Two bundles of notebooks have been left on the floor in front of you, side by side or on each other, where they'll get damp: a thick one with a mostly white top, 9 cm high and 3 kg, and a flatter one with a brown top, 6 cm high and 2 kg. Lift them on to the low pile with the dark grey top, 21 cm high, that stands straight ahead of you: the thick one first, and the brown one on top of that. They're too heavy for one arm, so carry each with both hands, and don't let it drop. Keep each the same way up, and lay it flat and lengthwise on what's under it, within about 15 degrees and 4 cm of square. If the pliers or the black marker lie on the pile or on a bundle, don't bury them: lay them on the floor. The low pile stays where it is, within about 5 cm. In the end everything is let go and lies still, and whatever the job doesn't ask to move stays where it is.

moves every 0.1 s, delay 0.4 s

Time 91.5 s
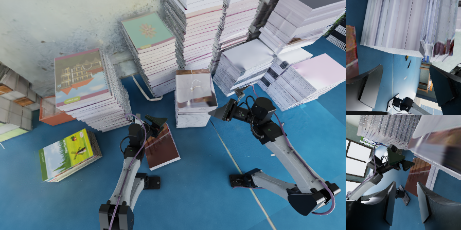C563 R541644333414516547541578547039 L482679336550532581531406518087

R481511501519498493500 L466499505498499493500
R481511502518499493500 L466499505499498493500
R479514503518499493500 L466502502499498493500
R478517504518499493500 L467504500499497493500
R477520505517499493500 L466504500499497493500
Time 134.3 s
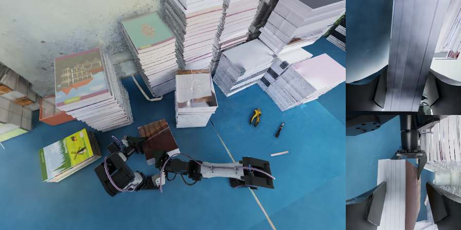C563 R468692288407531518482417553077 L455711320563527573490410542059

R543545486484501484500 L494504504501499506490
R538562487486500481500 L494504504501499506490
R528568486488499479500 L494504504501499505490
R521568487489499480500 L494503504500498505490
R525565487489499480500 L494503505500498504490
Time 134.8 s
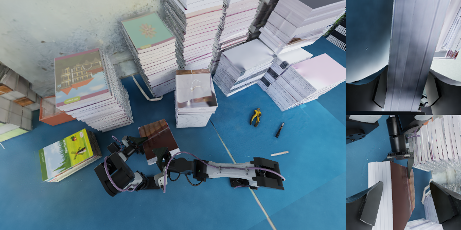C563 R472682287405525518489418556087 L455711320563527573490410542059

R530565487488499480500 L494503504499498504490
R530564487489498480500 L495503504499498503490
R531561487488498481500 L495503504499498503490
R530559488488498481500 L495503504499498503490
R531561489488499481500 L495503504499498503490
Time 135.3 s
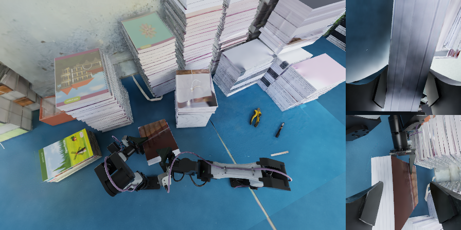C563 R476683287406527518489421560087 L455711320563527573492409541059

R530561489489499481500 L495503504499498503490
R530562489489499481500 L495503504499498503490
R530561490489499480500 L495503504499498503490
R531560490488499480500 L495503504499498503490
R528559490489498481500 L495503504499498503490
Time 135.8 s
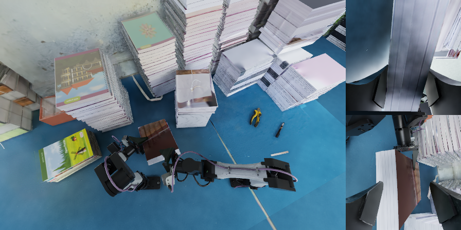C563 R480683286406529518488422562087 L455711320563527573492409541059

R526560489489498481500 L495503504499498503490
R523561489490498481500 L495503504
R522562488490498481500 L496503504
R522561489490499481500 L496503504
R522561489490499481500 L496503504
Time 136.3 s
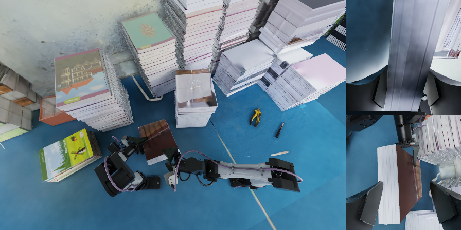C563 R483683287406530517488424563087 L455711320563527573492409541059

R520554490491499483500 L496502503
R515541492494499486500 L497502503
R509528495496499490500 L497502503
R505518498498500494500 L497502502
R503513499499500496500 L497502502
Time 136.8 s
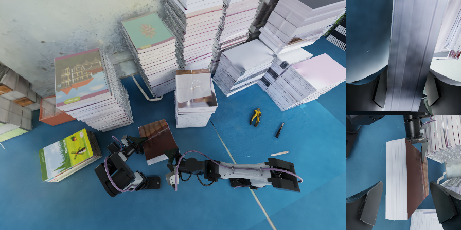C563 R486690285408536515482427566087 L455711320562528573494409540059

R501510500500500497500 L497502502
R500507500 L497502502
R499504500 L497502502
L497502502
R499498500 L497502502
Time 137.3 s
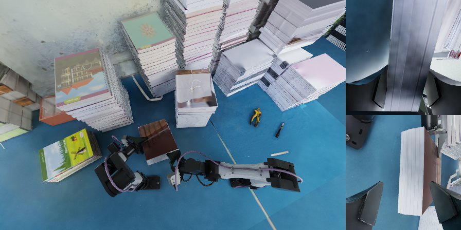C563 R489697284412545513476432570087 L454711320562528573494409540059

R499498501 L497502502
R499498501 L497502502
R499498501 L497502502
R499498500 L497502502
R499498500 L497502502
R499498501 L497502502
R499498501 L497502502
R499498501 L497502502
R498499503504500503500 L497502502
R498500506507501506500 L497502502
R498501509510501508500 L497502502
R497500511512502510500 L497502502
R494497519518503512500 L497502502
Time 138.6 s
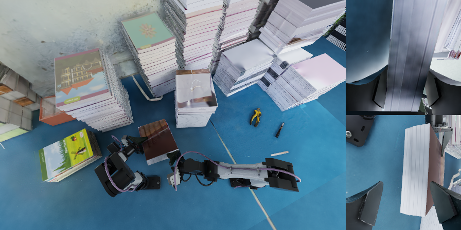C563 R489699284412546513475433570087 L454711320562528573494409540059

R493495526522504513500 L497502502
R494494531524504513500 L497502502
R495493533522505513500 L498501502
R498493535519507511500
R501494537516508509500 L502500499
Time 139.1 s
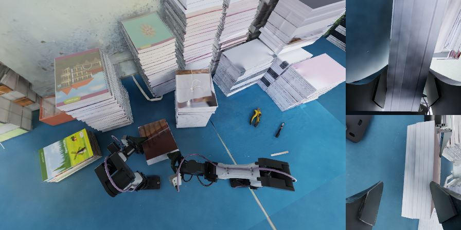C563 R489703285409539515478424561087 L454712320562528573494409540059

R504496538512509506500 L504500497
R505499537509510504500 L505500496
R507502537507511503500 L505500496501503499490
R508504536505511502500 L506500496502503499490
R509505538503512501500 L506499495502503499490
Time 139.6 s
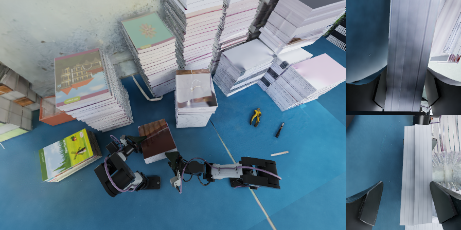C563 R486704288404523518486410542087 L452712322559531574494409542059

R510506540501512500500 L506499495502503499490
R510506540500513499500 L506499495502503499490
R510506540499514498500 L506499494502503498490
R511507539499515498500 L506499494502503498490
R511507539499515498500 L507499494502503498490
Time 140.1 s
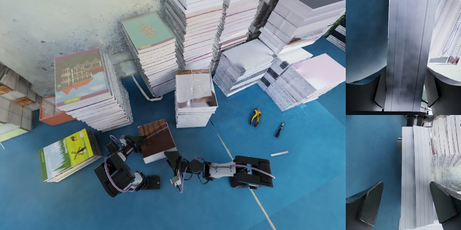C563 R484703290403516516490406534087 L452712322558532575494410543059

R511507539499515498500 L507499494502503498490
R511507539499515498500 L507499494502503498490
R511507539499515498500 L507499494502503498490
R511507539499515498500 L507499494502503498490
R511507539498515498500 L507499494502503498490
R511507539498515498500 L507499494502503498490
R511507539498515498500 L507499494502503498490
R511507539498515498500 L507499494502503498490
R511507539498516498500 L507499494502503498490
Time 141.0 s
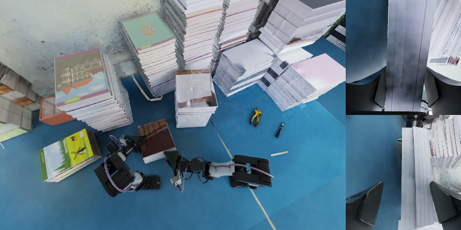C563 R484703290402515515491406533087 L451712322558532575494410543059

R511507539498516498500 L507499494502503498490
R500500500500500500500 L507499494502503498490
L507499494502503498490
R501500502 L507499494502503498490
R501501503 L506500495500502497490
R501501504 L503500497499500497490
R501500504 L501501499497499497490
R501500504 L501502499497499497490
R501500504 L501502499497499497490
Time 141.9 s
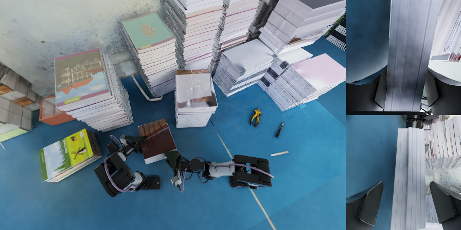C563 R484703290402515514490406533087 L453712321560529574496408539059

R503501506499503501500 L501502499497499497490
R504502509498505502500 L501502499497499497490
R507503514498507501500 L501502499497499498490
R510504518498508500500 L500502499497499498490
R509501515498507501500
R508501514498506501500
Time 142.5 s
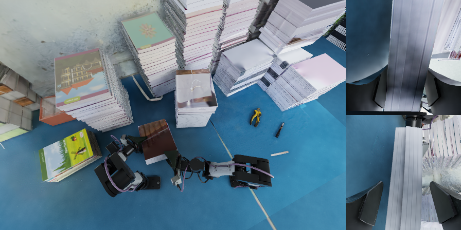C563 R484703291402515515491406533087 L453712321561529574496408539058

R506500512499505501500
R506500512499505501500
R506500512499505501500
R505500508499504501500
R505501508499504500500
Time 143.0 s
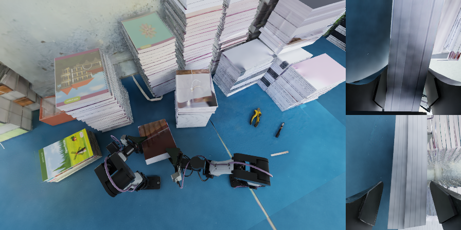C563 R486705295404516521491406534087 L453711321561528574495408540058

R505501509499504500500
R506502511499505500500
R505502509499504500500
R504502505499503500500
R503502503
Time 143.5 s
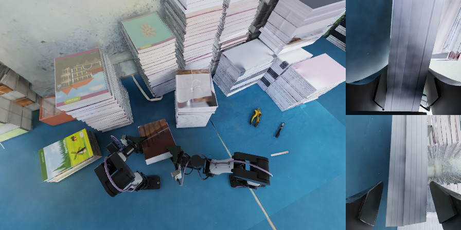C563 R487705299404517524492406534087 L453711321561528574494408540058

R502501502
R502502502
R503502502
R502502502
R502501501
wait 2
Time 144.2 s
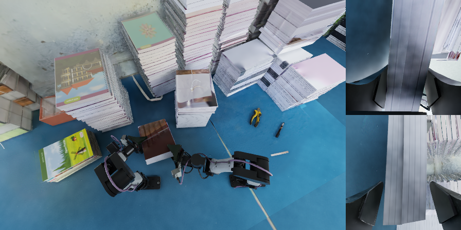C563 R488705301405517526493406534087 L453711321561528574494408540058

hold
hold
R499499500500500500460
R499499500500500500460
R499499500500500500460
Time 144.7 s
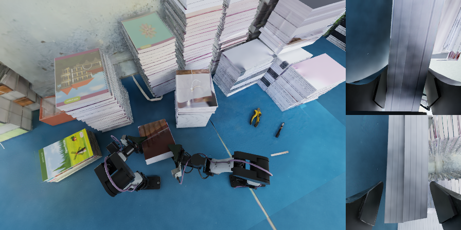C563 R489706301405517527493407535087 L453711321561528574494408540058

R499500499500500500460
R499500499500500500460
R499500499500500500460
hold
hold
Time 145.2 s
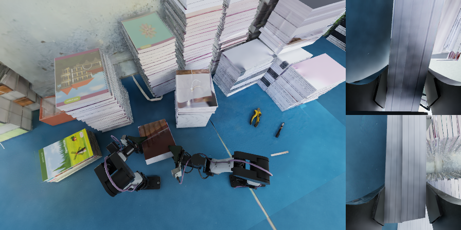C563 R489705301405517527494406535060 L453712321561528574494409540058

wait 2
R500494500503500499490 L500494499504500501490
R500489500507500498490 L500487499508500501490
R500483500510500497490 L500481498512501501490
R500478501513500496490 L500474498516501502490
R500473500515498496490 L499468498520502502490
R499469499516498496490 L498462499525503504490
R497471498514497497490 L498463501526504505490
R496474497512497499490 L497464503527506506490
R495475497511496500490 L496464504527507506490
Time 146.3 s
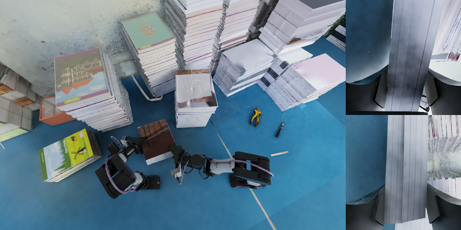C563 R490704302406518530492405531059 L454711320560529575492409541058

R494475497511496500490 L496463504527508506490
R494475496511496500490 L497463504527508506490
R494475496511496500490 L497463504527508506490
R494476497511496501490 L497463505527508506490
R495478497512496501490 L497464505526509506490
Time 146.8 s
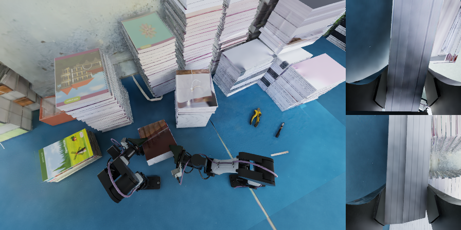C563 R490703302407520531489405528058 L454711319557529577489410542057

R495480497512496502490 L498466505525510506490
R496481497512497502490 L498468504525510506490
R496483498511497502490 L498470504524510506490
R497485498510497502490 L499472504523509506490
R497487498508498502490 L499475504521509507490
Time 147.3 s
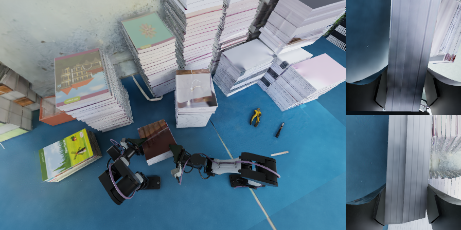C563 R490702302407521531488405528058 L454710319556528578489410541057

R497490498506498502490 L499479504518508507490
R498493498504498501490 L499484503515506507490
R498496497 L500489502512505506490
R499499497 L500493501510503506490
R499500497 L500495501508502506490
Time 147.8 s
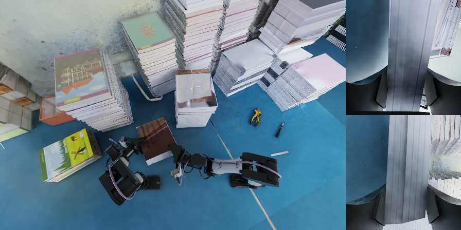C563 R490699302407519531488403521058 L453706319558521579489406533056

R499501497 L500496501507502505490
R499502497497499501490 L500498501506502505490
R499502497497499501490 L500498501505501504490
R499502497497499501490 L500499501505501504490
R499503497497499501490 L500499500504501503490
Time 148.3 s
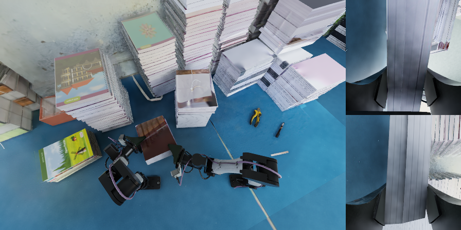C563 R489697303407517532488402516058 L453703320561516578491404526055

R500503497497499500490 L500501500502500502490
R500504498496499500490
R500504498497499500490 L499502500
R500504497496499500490 L499502500
R500504498496499500490 L499503500
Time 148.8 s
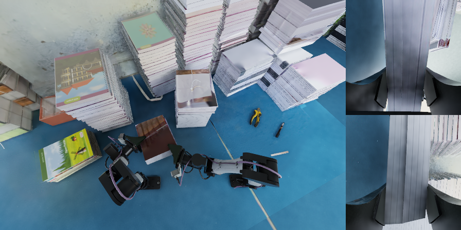C563 R489696302406516532488402515058 L453702320562514578494403522055

R500504498496499500490 L499502500
R500499497497499500490 L499497499500498501490
R500494497497499500490 L499492499500497501490
R500486496 L499484499500496502490
R500480496 L499479498498495501490
R499474496497500499490 L498474499497495500490
R497470497497501499490 L497469500497494500490
R496462498 L496461502497494500490
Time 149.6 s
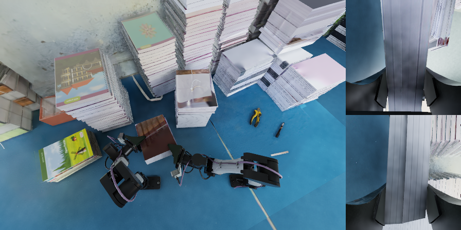C563 R489694302406515531490402515058 L454699320561513578496402519055

R496456498498502499490 L496455502497494500490
R496454498 L496452503496495500490
R496453498499502498490 L496452503496495500490
R496454498499502498490 L497453503496495499490
R496454497499503498490 L497453503495495499490
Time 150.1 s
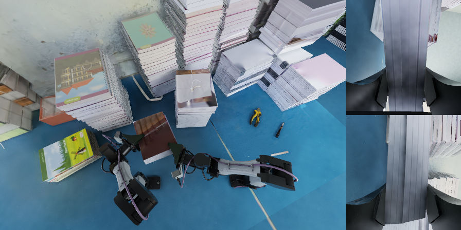C563 R490681301406513531491401514058 L454685318559511580497401516054

R497453497499503497490 L498453503495495499490
R496452497499503498490 L498451504495495499490
R497453496499503497490 L499452504495495499490
R498453496499504497490 L500452504495495499490
R503455499498504497490 L506455508494496499490
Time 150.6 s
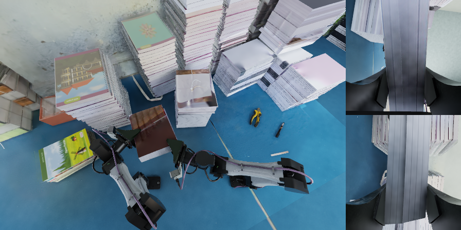C563 R489661300407511534493401513058 L454664319558510581498401513054

R508457502498505497490 L510457511494496499490
R519465508498505497490 L521466518493496499490
R526471511498505497490 L529471523493496499490
R530478515498504498490 L532478527494495500490
R529480517499503498490 L531479529496492500490
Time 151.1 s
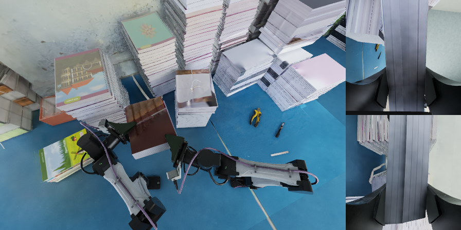C563 R489640299408510538494401512058 L455643319557509582499401512055

R518484515 L520482527498491501490
R517487518502502499490 L519484530500490501490
R518489521503502499490 L521486534501490502490
R516491520504502499490 L518487533502489502490
R518491521505502499490 L520486535503489502490
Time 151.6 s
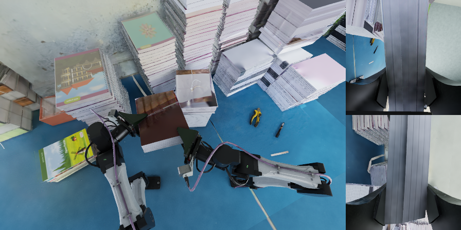C563 R503629302411514543493402517058 L469634323563514577499402518054

R519491524506502500490 L522485537504488503490
R515491522507502500490 L518485536505488503490
R517491525508502500490 L520485539506488503490
R517491527508502500490 L520485541507487503490
R514490526509502500490 L517484540508487503490
